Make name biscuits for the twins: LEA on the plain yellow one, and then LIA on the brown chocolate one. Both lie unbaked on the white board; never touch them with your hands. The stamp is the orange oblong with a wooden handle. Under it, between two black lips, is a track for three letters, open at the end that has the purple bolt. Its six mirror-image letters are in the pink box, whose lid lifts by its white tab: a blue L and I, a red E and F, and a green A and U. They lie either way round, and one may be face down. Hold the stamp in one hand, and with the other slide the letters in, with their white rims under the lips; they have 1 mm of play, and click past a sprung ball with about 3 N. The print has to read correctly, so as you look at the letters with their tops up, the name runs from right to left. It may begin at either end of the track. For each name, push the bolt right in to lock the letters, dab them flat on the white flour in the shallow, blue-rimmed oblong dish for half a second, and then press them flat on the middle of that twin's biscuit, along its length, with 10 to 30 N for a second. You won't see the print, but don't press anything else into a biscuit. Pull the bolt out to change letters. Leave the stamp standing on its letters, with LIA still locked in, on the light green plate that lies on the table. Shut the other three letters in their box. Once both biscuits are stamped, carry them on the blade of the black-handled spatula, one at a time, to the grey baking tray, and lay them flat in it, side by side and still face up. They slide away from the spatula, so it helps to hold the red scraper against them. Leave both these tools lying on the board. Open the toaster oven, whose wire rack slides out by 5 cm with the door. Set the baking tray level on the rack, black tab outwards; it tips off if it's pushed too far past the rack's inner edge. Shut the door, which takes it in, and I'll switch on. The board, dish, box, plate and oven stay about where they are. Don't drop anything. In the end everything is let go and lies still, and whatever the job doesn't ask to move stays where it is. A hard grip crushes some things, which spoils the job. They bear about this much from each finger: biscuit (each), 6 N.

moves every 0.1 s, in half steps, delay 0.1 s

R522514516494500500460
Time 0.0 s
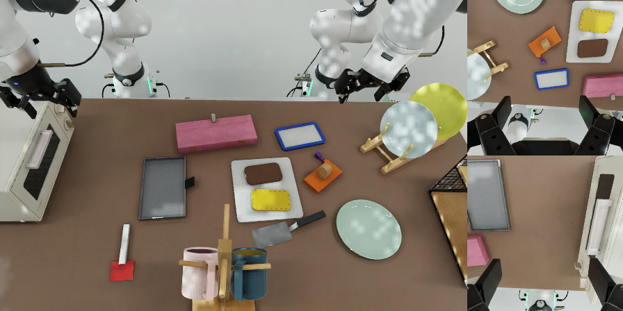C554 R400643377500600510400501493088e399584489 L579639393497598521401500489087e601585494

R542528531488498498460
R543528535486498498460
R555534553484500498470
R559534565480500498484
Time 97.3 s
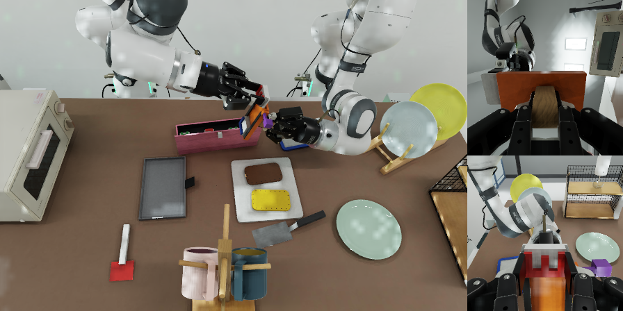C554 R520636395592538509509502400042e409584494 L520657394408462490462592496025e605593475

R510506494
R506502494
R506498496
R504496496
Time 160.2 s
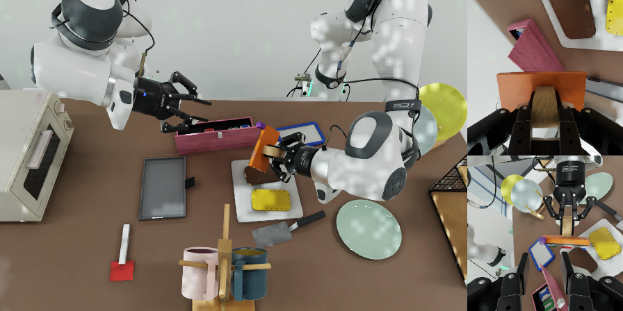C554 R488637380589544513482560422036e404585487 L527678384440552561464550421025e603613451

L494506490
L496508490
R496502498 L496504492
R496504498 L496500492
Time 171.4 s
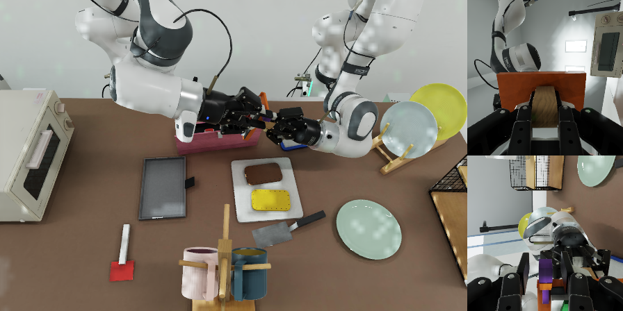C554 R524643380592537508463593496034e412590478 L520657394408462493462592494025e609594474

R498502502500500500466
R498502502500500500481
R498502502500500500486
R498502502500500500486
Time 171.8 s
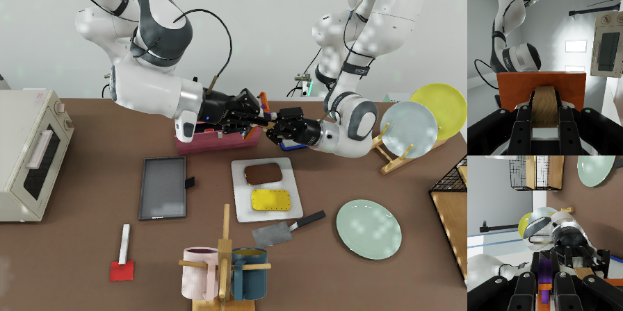C554 R524643380592537508463593496014e412590478 L520657394408462493462592494025e609594474

R498502502500500500486
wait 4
R500500496
R500500492498502500490
R500500486
R502500480
R502500474
R502500474
R503500468
R503500462
R503500462
R503500462
R503500464
R503500466
R503500468
R502500476
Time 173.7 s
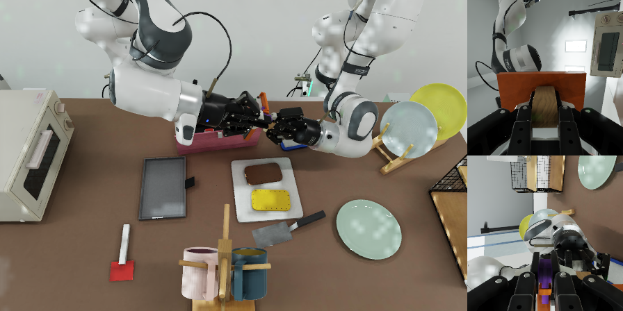C554 R524643377593536508464593496014e413590477 L520657393408462493462592494025e609594474

R502500486
hold
hold
R500502506
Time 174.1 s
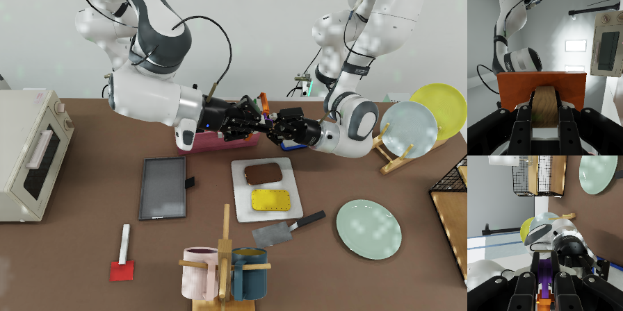C554 R524643374593536507464593495014e413592474 L520657393408462492462592494025e609594474

R500502506
R500502506502500502540
R500502506502500502540
R500502506502500500540
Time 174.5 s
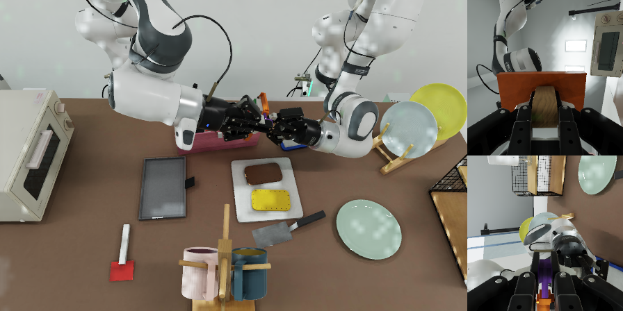C554 R524643374592537507463593495025e413592474 L520656393408462493462592494025e609594474

R504498508502500498528
R506498510502500498517
R506498510502500498505
R506498510
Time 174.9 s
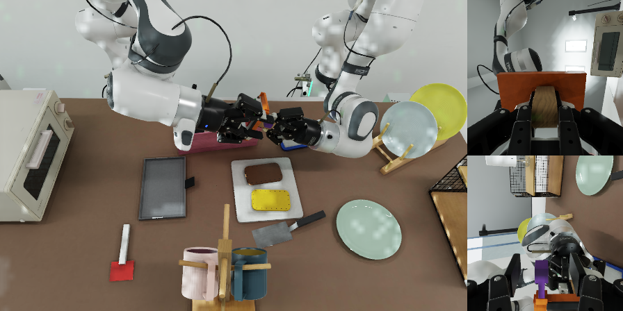C554 R524644374592538507463593495053e413592474 L520656393408462493462592494025e609594474

R502498508
R500498506
R498498504
R498496502
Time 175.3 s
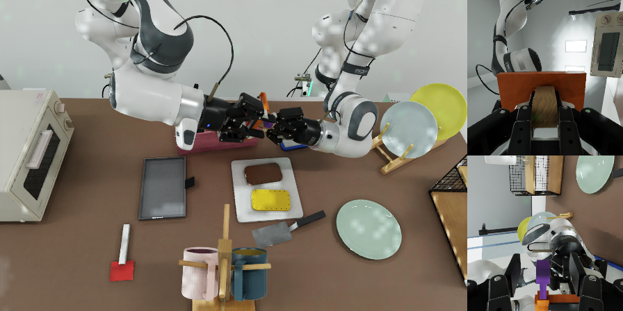C554 R524644375592538508463593496053e413592474 L520657393408462493462592494025e609594474

R498496502
R498496502
R474486502
R452478503
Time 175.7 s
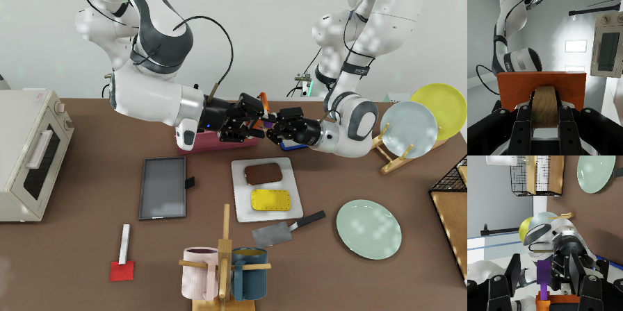C554 R524644375593537508463593496053e413592475 L520657393408462493462592494025e609594474

R438482529
R433488557
R443496567
R453506579
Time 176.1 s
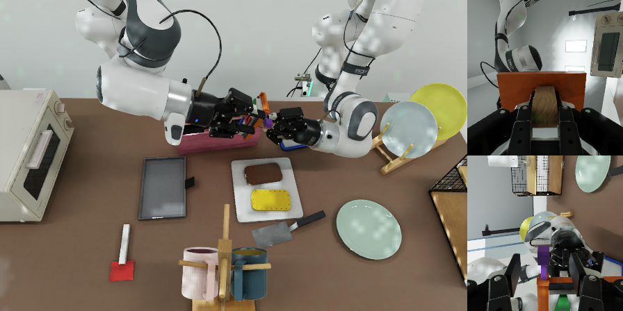C554 R516641378593537506463593497053e410589481 L520657393408462493462592494025e609594474

R461512579
R467514575496494500500
R475510554496494498500
R481504532456478495500
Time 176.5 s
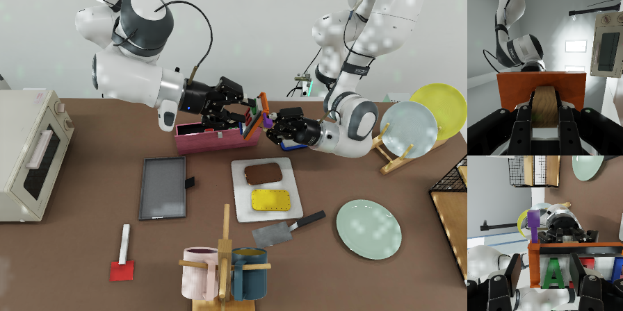C554 R512643388592537507463593497053e408585489 L520657393408462493462592494025e609594474

R488498514414462491500
R492496506382450488500
R494496502370446486500
R496498500364444488500
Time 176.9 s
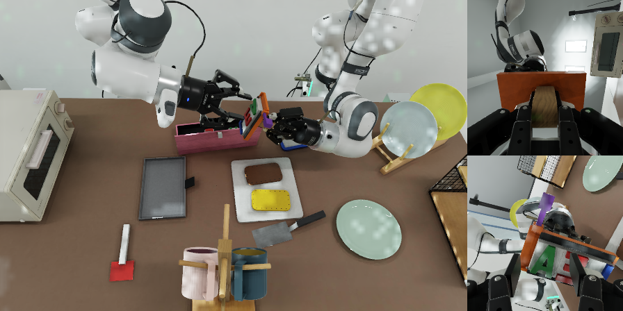C554 R512643390593536508473580447053e407584491 L520657393408462493462592494025e609594474

R496498500360444488500
R496496498358444488500
R498496500358444488500
R504504508398460490500
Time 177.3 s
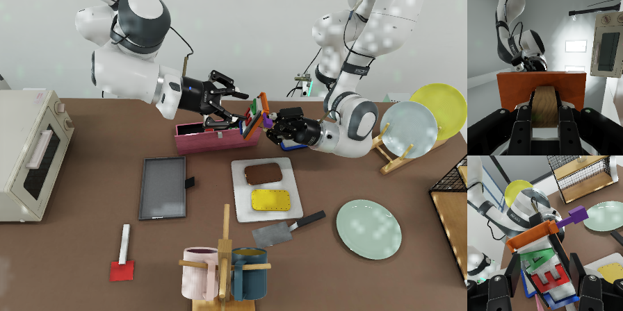C554 R511643390593536509499525403053e407584492 L520657393408462493462592494025e609594474

R510510514440476495500
R514516518472490498500
R516512518486496500500
R520510514492498500500
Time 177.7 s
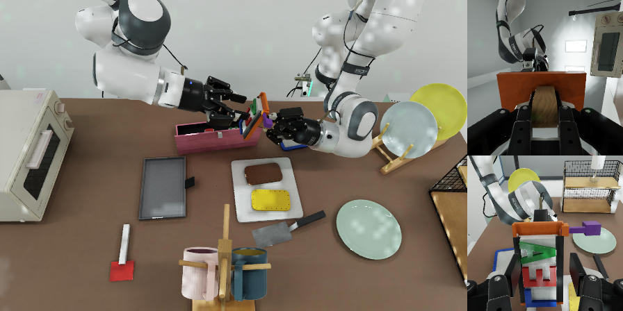C554 R512645392593536509509502400053e407584492 L520657393408462493462592494025e609594474

R522506510494498500500
R522504506494498500500
R524504504
R526506502
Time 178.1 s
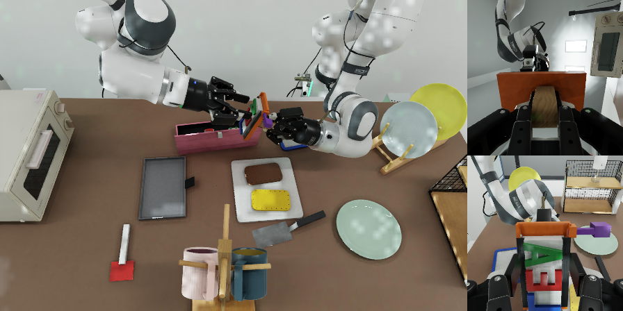C554 R514646393593536509509501400053e408584493 L520657393408462493462592494025e609594474

R522506502
R516506500
R512504498
R510504496
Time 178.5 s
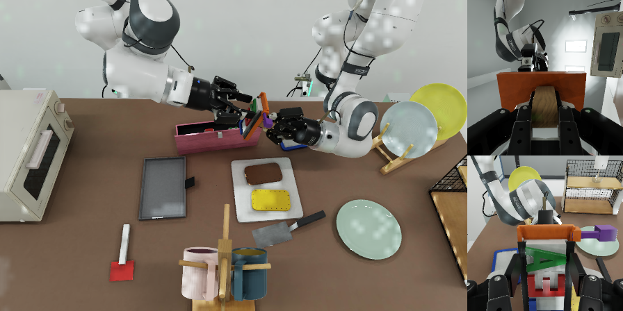C554 R515646394593536508509500400053e408584493 L520657393408462493462592494025e609594474

R510502496
R510502496
R510502496
R508502494
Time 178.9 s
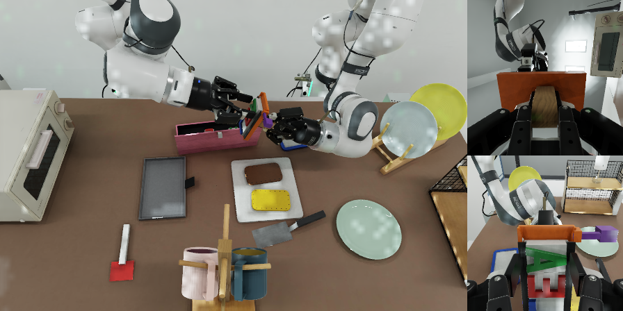C554 R516646394593536508509499400053e408584493 L520657393408462493462592494025e609594474

R506502494
R504502492
R502500492
R502496492
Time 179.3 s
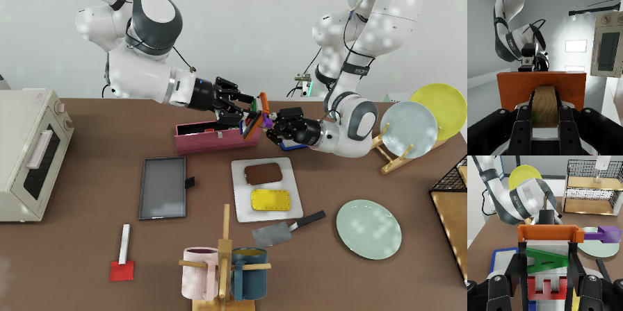C554 R517647394593536509510499400053e408584492 L520657393408462493462592494025e609594474

R502494494
R500494496
R500496498
hold
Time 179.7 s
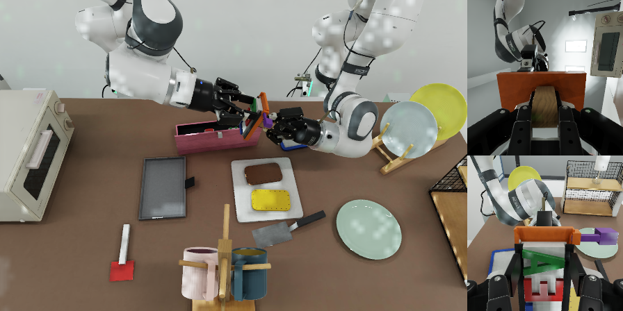C554 R517646394593536508510498400053e409584492 L520657393408462493462592494025e609594474

hold
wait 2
R498500502502500500460
R498500502502500500460
R498500502502500500460
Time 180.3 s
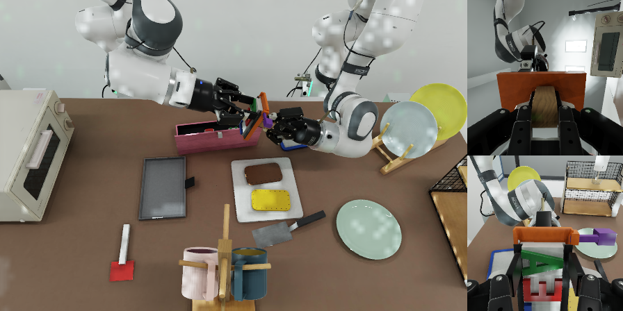C554 R517646393593536508510498400047e409584492 L520657393408462492462592494025e609594474

R498502500502500502460
R498502500502500502460
R498502500502500502460
hold
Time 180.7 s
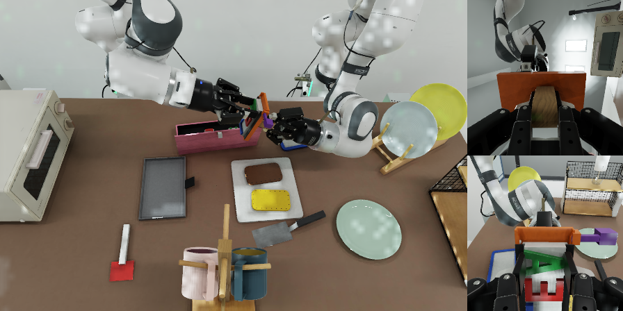C554 R517646393593536508510499400042e409584492 L520657393408462492462592494025e609594474

hold
hold
hold
R504486504
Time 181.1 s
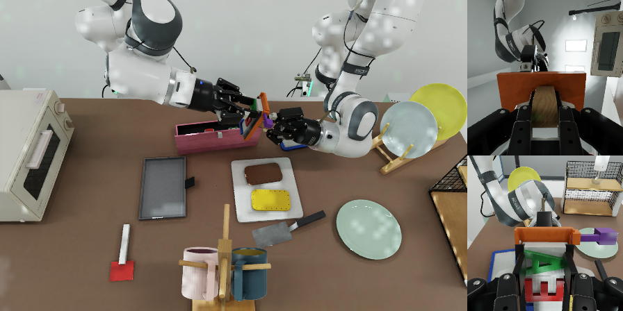C554 R517646393593536508509499400042e409584492 L520657393408462492462592494025e609594474

R510470506498500500490
R514456506
R518446508
R522438508
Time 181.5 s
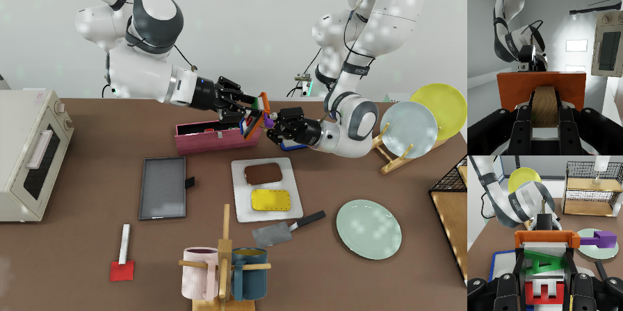C554 R518644393593536509510500400042e409584492 L520656393408461492461592494025e609594474

R524430508 L496504502
R524428510 L496506502
R522432510 L496506502
R516448510 L496506500
